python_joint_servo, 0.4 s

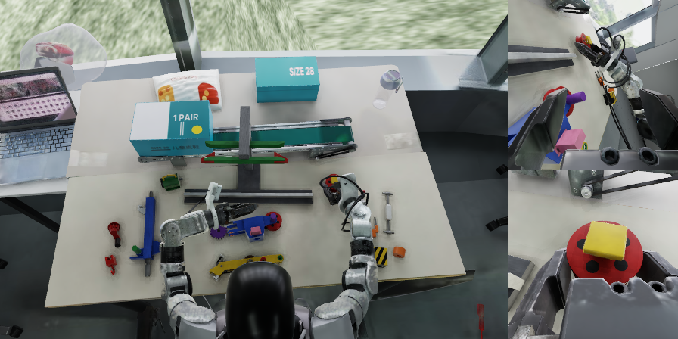R joints -42 -35 2 38 24 22 25, 428 -235 20, 82 23 -52, 26 -97 -2, 54. L joints -43 32 5 12 -96 76 1, 321 23 134, 32 -92 -22, -37 -33 87, 67. Camera -30 8 1063, 45 0 -90, -3 -100 -2
right.servo_j([-0.734, -0.615, 0.035, 0.671, 0.419, 0.378, 0.431])
right.gripper.move(0.054)
left.servo_j([-0.759, 0.553, 0.092, 0.211, -1.678, 1.330, 0.018])
left.gripper.move(0.067)

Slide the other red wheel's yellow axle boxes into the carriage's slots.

right.servo_j([-0.696, -0.662, 0.026, 0.490, 0.466, 0.476, 0.430])
right.gripper.move(0.013)
left.servo_j([-0.761, 0.548, 0.089, 0.210, -1.677, 1.327, 0.022])
